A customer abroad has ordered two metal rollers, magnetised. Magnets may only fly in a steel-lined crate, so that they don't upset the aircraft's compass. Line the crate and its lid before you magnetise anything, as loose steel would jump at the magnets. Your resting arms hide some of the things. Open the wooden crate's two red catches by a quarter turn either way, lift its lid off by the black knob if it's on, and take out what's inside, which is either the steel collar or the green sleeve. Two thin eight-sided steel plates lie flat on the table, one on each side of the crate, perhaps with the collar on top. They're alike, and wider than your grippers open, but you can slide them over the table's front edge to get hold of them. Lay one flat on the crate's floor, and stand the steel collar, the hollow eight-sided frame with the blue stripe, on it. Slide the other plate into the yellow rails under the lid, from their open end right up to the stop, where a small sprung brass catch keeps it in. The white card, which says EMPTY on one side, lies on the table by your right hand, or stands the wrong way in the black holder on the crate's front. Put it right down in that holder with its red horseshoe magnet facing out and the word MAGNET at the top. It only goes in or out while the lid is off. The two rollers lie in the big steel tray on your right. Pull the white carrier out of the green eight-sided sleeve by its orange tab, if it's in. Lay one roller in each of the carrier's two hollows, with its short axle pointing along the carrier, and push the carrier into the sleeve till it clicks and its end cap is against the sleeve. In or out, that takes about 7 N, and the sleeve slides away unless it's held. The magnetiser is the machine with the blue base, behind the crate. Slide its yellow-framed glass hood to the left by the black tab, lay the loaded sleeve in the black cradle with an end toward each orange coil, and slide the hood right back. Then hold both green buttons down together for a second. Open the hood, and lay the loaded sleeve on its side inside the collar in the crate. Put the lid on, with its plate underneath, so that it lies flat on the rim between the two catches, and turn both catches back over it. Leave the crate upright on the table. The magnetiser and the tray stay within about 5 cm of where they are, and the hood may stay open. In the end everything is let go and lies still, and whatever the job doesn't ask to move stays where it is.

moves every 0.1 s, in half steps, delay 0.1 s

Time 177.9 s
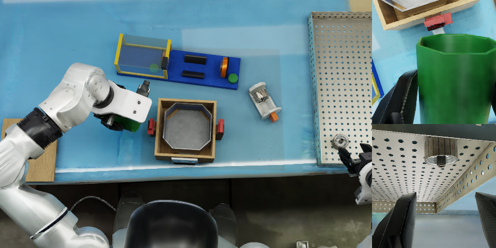C576 R596721293492574566401500487047e575657236 L470699303525596491465500406052e430649272

R498542520
R500536522
R504522516
R503518512
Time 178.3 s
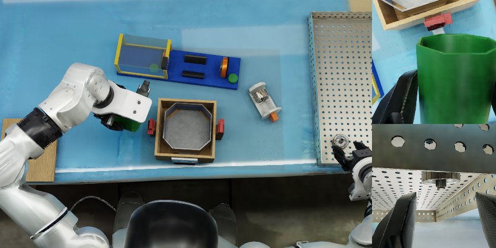C576 R596728296491575566401500487047e575662241 L470699303525596491465500406052e430649272

R501518510
R497520508
R499510508
R499510506
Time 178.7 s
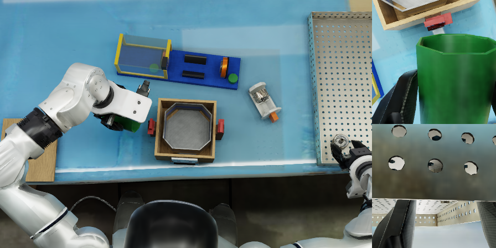C576 R596731297492575566401500487047e574665243 L470699303525596491465500406052e430649272

R499512506
R497516508
R499514510
R499508508
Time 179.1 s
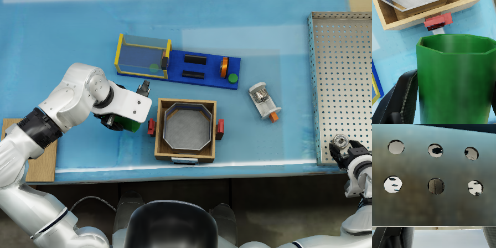C576 R596734298492575566401500487047e574667244 L470699303525596491465500406052e430649272

R501500506
R498498504
R496500502
R496500502
R496500502
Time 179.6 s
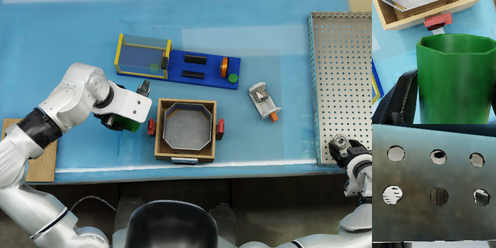C576 R596734298492575566401501487047e574668245 L470699303525596491465500406052e430649272

R496500502
hold
R498500502500500502460
R498500502500498502460
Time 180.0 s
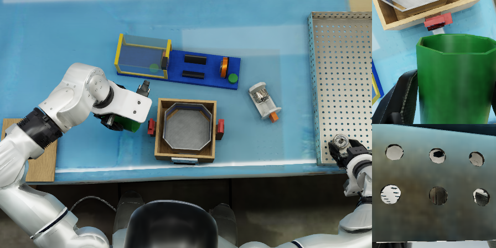C576 R596734299492574566401501487041e574668245 L470699303525596491465500406052e430649272

R500500502500500500466
R502500500500500498465
R502500498500500500465
hold
